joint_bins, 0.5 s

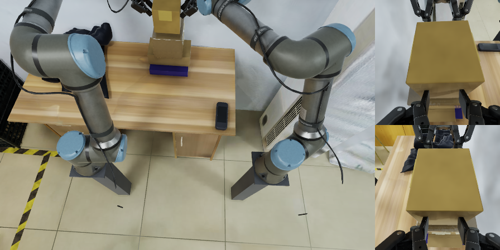R joints -54 -115 -69 -61 120 -46, 616 18 355, 1 64 -77, 100 -2 0, 51. L joints -87 -107 -74 -91 52 95, 619 165 356, -1 -64 -77, -100 2 0, 50. Camera -306 -23 1065, 44 0 -90, 4 -100 2

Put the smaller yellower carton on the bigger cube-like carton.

127 124 130 129 129 127 147 128 124 129 131 128 128 147
